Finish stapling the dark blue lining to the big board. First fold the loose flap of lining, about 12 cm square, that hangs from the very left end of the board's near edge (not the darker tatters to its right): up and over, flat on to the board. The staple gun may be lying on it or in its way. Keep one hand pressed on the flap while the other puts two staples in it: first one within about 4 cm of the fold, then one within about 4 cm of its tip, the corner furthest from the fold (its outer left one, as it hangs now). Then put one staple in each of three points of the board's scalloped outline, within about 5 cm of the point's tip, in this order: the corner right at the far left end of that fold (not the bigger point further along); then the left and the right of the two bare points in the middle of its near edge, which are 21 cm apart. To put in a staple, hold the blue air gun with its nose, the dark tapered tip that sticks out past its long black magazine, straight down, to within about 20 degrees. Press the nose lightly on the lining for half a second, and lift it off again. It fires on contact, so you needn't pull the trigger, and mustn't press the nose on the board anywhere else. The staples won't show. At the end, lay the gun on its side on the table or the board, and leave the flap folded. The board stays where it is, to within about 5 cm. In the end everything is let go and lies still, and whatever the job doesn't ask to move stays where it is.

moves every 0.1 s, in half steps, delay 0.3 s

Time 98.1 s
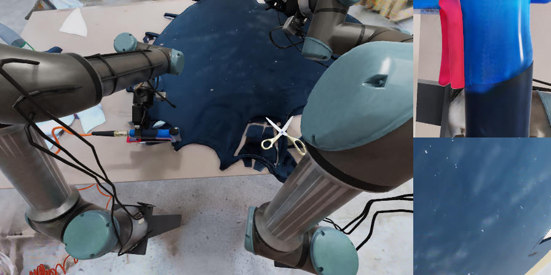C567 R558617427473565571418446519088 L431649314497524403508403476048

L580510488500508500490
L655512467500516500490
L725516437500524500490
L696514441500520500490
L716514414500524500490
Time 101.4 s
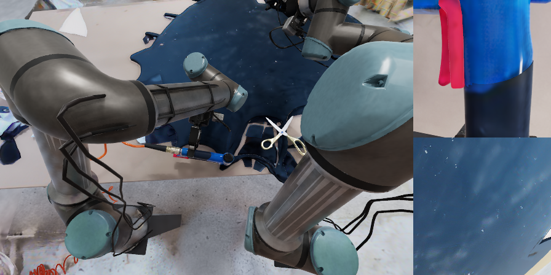C567 R558617427473565571418446519088 L478654296480524405504403475048

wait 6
L500488500
L500474500
L501470512513500497490
L502468523525502494490
L502474532533502492490
L503482539540504491490
L502488546546504489490
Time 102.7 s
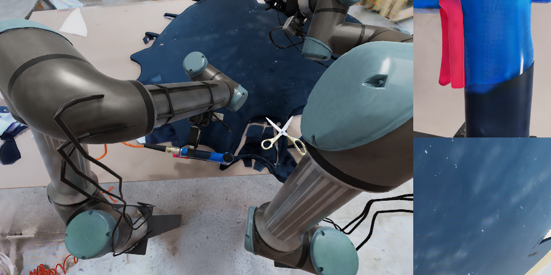C567 R558617427473565571418446519088 L477653296479525405504403474048

L502494541543504490490
L503502544543504490490
L503510544545502491490
L504516542543504490490
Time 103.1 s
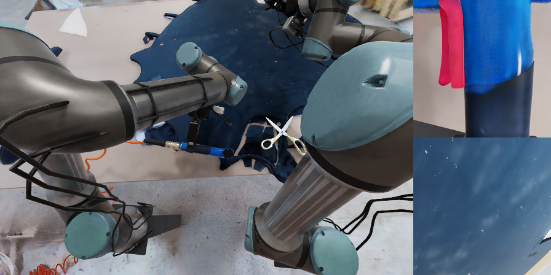C567 R558617427473565571418446519088 L478651301479539410500409460048

L503522544545504491490
L503524544545504491490
L503526544545504491490
L504520533535502493490
